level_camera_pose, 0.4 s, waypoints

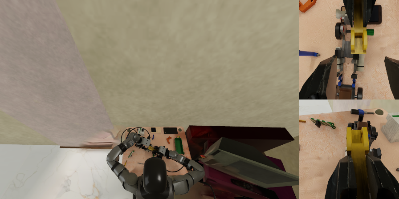R 65 1034 311, -87 35 34, 32 -11 94, 14. L 1 981 327, 58 81 -9, -32 12 -94, 50. Camera 1145, 2 77 64, 100 -2 0
R516758328413535534532489594014 L500745332558581491468512406050

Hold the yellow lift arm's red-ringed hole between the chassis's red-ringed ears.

R516757329412533535533488594000 L500745332557581491468512406049
